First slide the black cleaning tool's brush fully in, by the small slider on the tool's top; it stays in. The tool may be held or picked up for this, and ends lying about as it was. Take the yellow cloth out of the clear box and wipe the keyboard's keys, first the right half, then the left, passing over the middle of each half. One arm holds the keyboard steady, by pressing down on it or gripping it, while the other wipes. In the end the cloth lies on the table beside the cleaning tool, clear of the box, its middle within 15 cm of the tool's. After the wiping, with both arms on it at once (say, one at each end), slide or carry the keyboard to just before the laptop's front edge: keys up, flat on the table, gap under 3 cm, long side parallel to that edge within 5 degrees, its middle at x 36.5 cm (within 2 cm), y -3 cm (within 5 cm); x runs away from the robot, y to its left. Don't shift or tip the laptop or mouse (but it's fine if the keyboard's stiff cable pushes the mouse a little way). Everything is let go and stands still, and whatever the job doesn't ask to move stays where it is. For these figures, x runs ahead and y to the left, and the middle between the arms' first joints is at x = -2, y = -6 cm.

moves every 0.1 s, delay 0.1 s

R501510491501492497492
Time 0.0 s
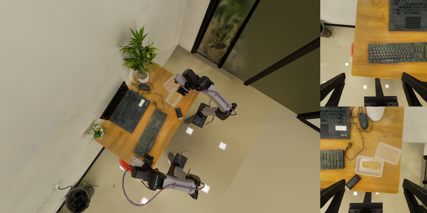C579 R537752335460589521545499589090 L470752204460589521547500588090

R503519482501485494492
R505526475502479492487
R504525471503475493491
R504523471504473493487
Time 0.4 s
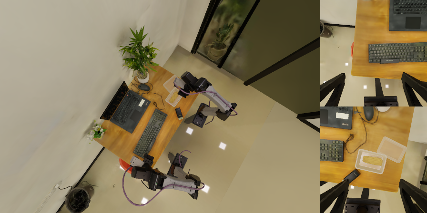C579 R538760330465592515534497594076 L470752204460589521547500588090

R503523472504473493491
R503524472504472493487
R503525473504473493491
R504525473504473493487
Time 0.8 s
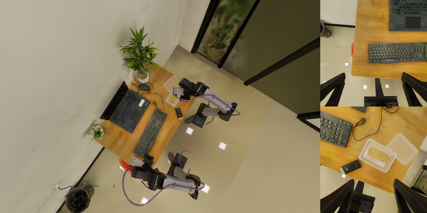C579 R540769321470595508507494600059 L470752204460589521547500588090

R504524473504473493491
R505525473504473493487
R505525474504474493491
R506526474503474493487
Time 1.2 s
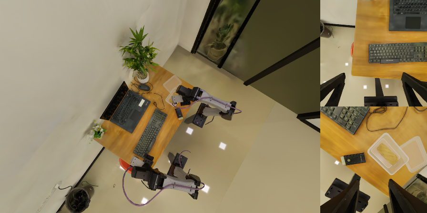C579 R541778312478597502479493598043 L470752204460589521547500588090

R506525474503474493491
R506526474503474492487
R506526474503474492491
R505524477503474492487
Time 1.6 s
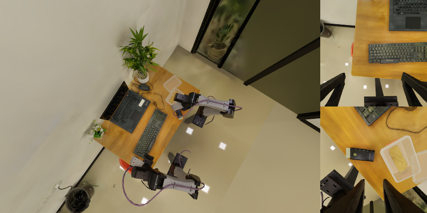C579 R543786304486599499454494588026 L470752204460589521547500588090

R505522480502475491491
R505517485502474490489
R505514489502474490493
R507522486502478491495
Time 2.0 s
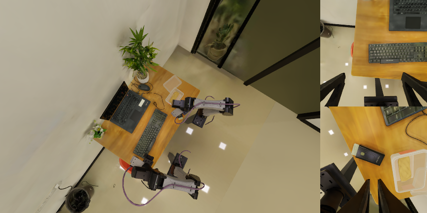C579 R543793298494600499432497574010 L470752204460589521547500588090

R508529483502483493500
R509528483501489495500
R505526489500494497500
R501523493
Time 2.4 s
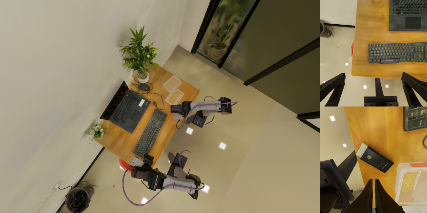C579 R545801293501600500421500561003 L470752204460589521547500588090

R501522495
R502520495
R502516495
R503513496
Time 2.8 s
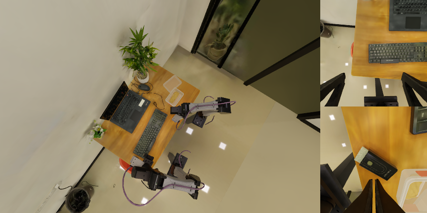C579 R545808292500600500420500560003 L470752204460589521547500588090

R503511496
R504511496
R505511496
R506511496
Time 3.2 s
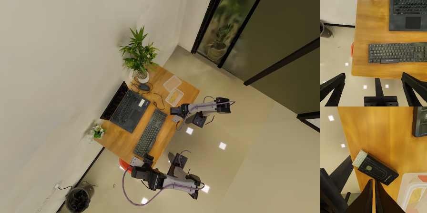C579 R544811291499600500420499560003 L470752204460589521547500588090

R506508497
R505505497
R505503498
R506503498500500497500
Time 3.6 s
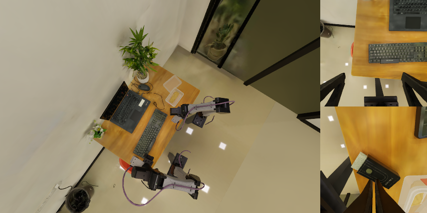C579 R544813291498600500420499560003 L470752204460589521547500588090

R507502498500500497500
R508502498500500496500
R508502498500500496500
R507502499500500497500
